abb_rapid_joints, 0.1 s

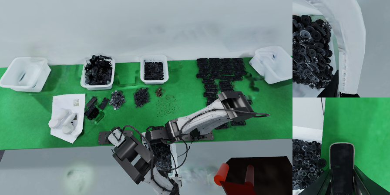R joints 101 73 30 -29 12 -1, -12 12 19, 14 35 -93, 97 13 20, 30. L joints -135 125 71 -45 -8 -47, -215 -17 -69, 20 1 -98, -98 -3 -20, 2. Camera -184 41 838, 46 0 -89, -3 -100 -2
T_ROB_R: MoveAbsJ [100.7,73.0,30.4,-28.7,11.9,-0.6], vmax, fine, tool0;
T_ROB_R: g_MoveTo 29.9;
T_ROB_L: MoveAbsJ [-135.2,124.7,70.9,-45.1,-7.6,-47.3], vmax, fine, tool0;
T_ROB_L: g_MoveTo 1.9;

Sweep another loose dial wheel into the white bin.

T_ROB_R: MoveAbsJ [109.9,74.8,32.1,-31.3,15.4,10.8], vmax, fine, tool0;
T_ROB_R: g_MoveTo 25.2;
T_ROB_L: g_MoveTo 0.0;
